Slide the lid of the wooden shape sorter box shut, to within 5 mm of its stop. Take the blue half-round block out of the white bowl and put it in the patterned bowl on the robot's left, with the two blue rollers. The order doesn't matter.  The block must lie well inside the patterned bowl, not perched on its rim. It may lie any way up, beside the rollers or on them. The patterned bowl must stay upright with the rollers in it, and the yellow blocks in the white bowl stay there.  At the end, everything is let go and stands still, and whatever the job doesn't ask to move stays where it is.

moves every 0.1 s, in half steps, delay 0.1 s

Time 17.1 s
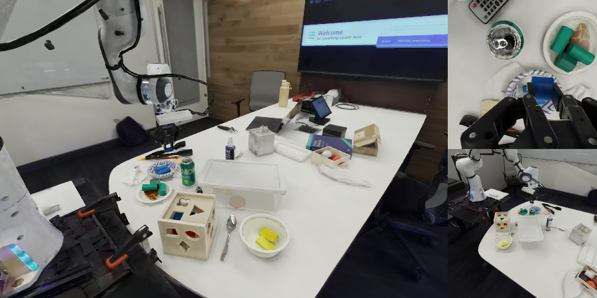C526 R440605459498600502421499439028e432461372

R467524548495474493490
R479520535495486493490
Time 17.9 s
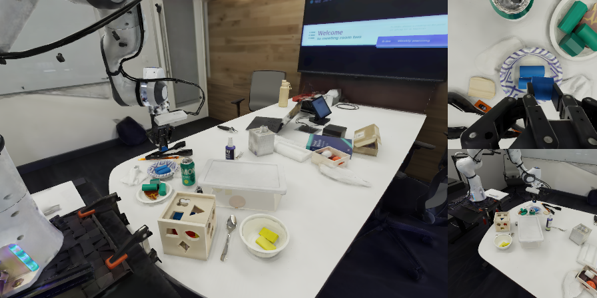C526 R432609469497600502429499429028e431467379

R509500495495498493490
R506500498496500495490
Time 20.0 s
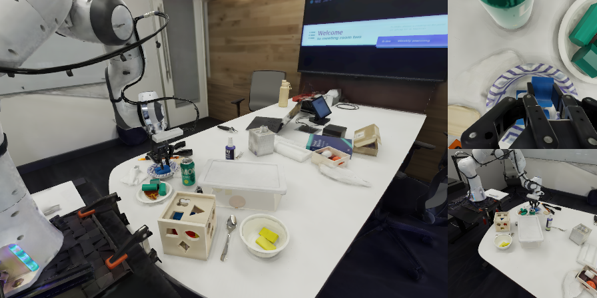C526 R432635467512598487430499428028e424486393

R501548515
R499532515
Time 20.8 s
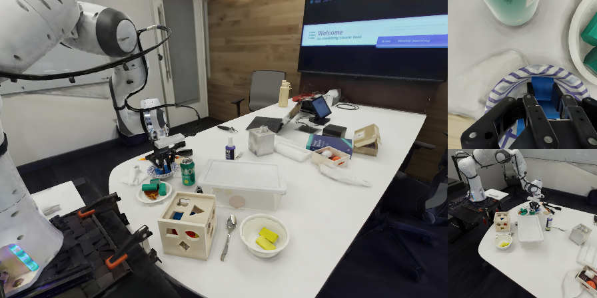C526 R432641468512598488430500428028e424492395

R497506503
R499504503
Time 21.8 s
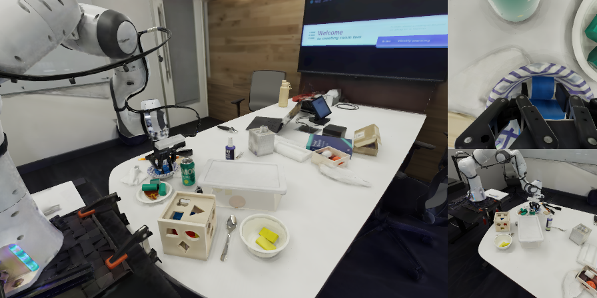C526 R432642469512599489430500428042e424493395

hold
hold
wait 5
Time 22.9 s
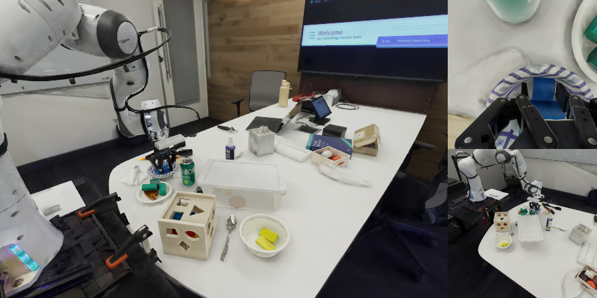C526 R432642469512599488430500428042e424493395

R497480503
R494448507
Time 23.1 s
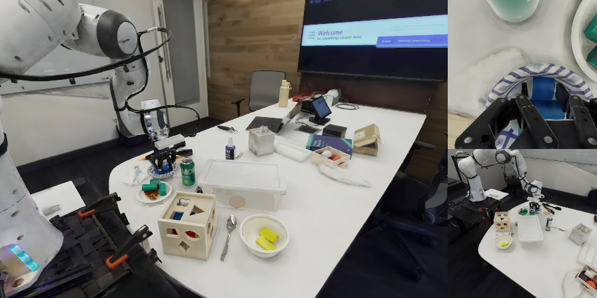C526 R432642469512599488430500428042e424493395

R492418507
R489386506
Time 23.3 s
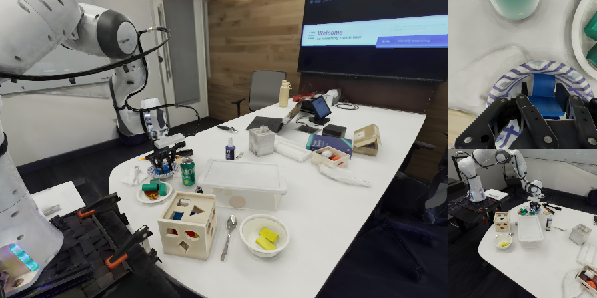C526 R431640470512599489430500428042e424492395

R488366502
R486366492
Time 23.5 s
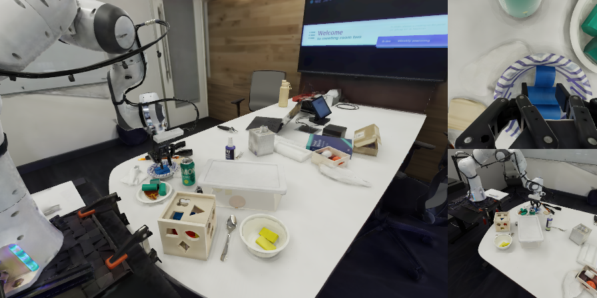C526 R431633473513599489430501428042e423488394

R488374485
R490402478
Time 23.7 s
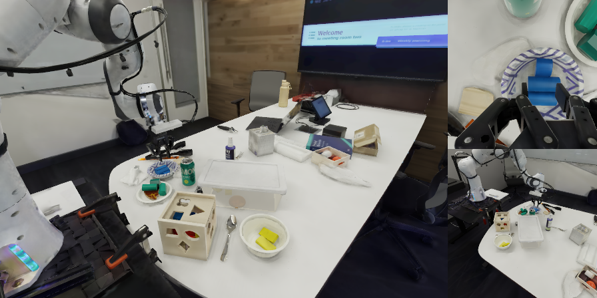C526 R430624475513599489430501429042e422483392

R491424476
R494454472
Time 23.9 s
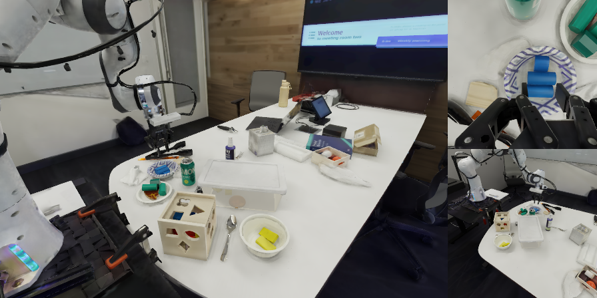C526 R429617476513599489430501429042e422478390

R494474472
R497486474
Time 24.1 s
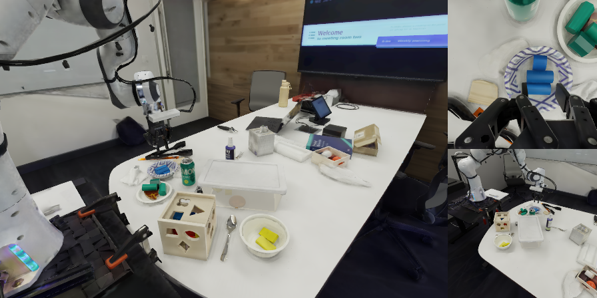C526 R429614476513599489430501428042e421476389

R497490475
R498490477
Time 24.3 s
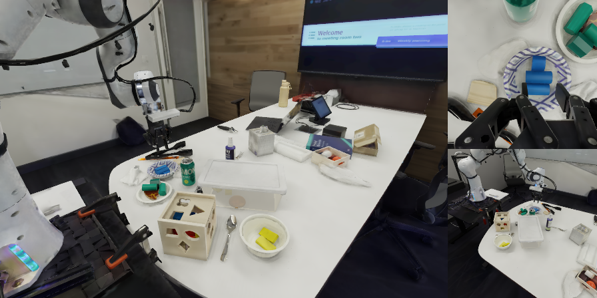C526 R429614475513598489430501428042e421476389

R497488480
R498488484
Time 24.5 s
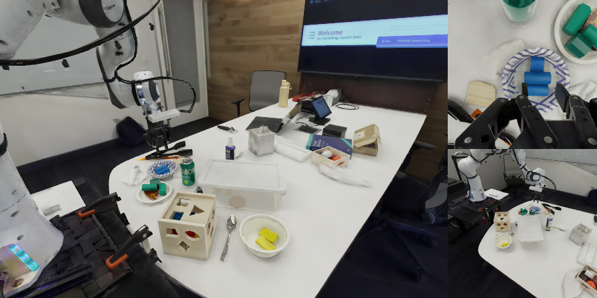C526 R429614474513598488430500428042e421475389

R498488490
R499492496
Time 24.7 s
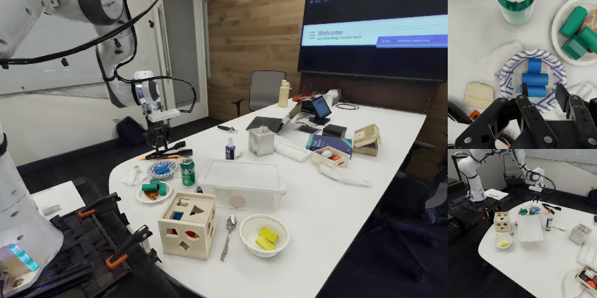C526 R429613473512599488430499428042e422474388

hold
R497502503
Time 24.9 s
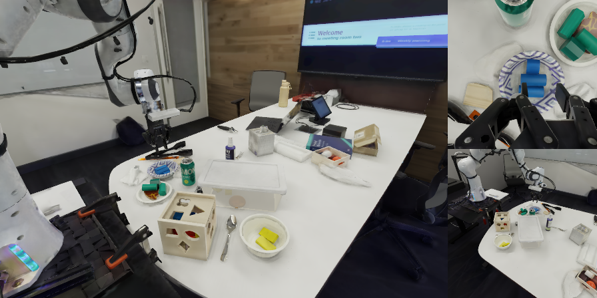C526 R429612472512599487430499428042e422473387

R498506505
R500506506
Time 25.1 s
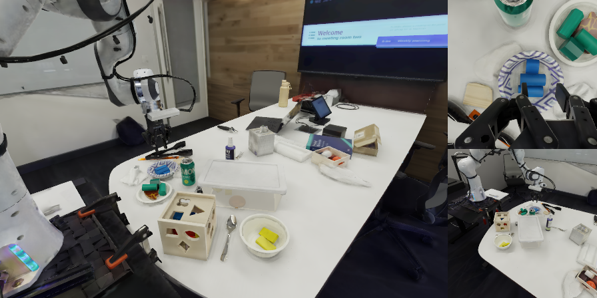C526 R429612472511599488430499428042e421473387

R502506506
R502504506
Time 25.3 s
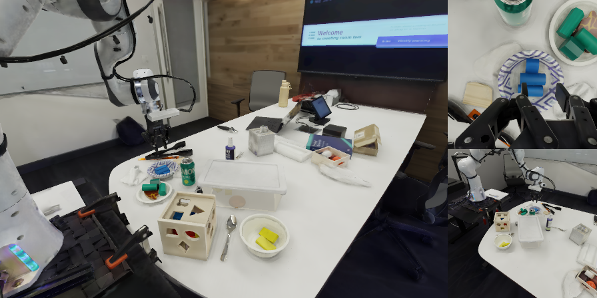C526 R428612472511599488430499428042e421473387

R501504504
R501504504
R501504504
R501504504
R501504504
R501504504
R501504504
R501504504
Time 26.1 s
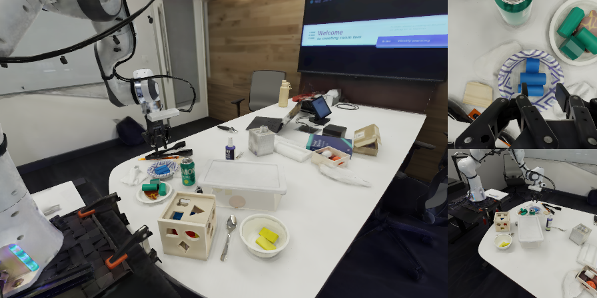C526 R428612472511599488430499428042e422473387

R503502503
R503500503
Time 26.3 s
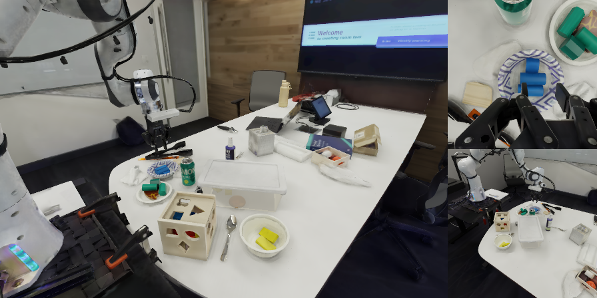C526 R428612472511599488430499428042e422473387

R503500503
hold
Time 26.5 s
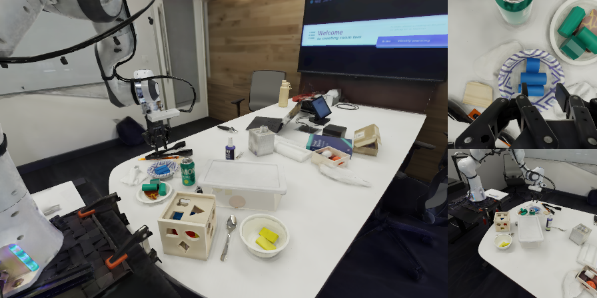C526 R429612472511599488430499428042e422473387

hold
hold
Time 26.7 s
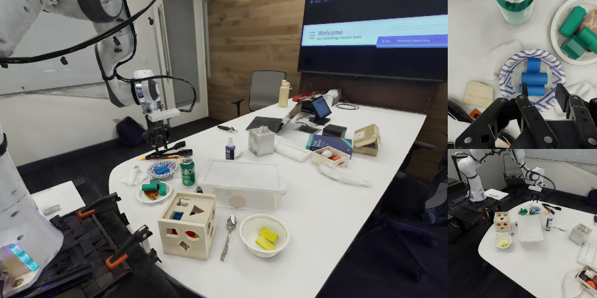C526 R429612473511599489430500428042e422473387

done
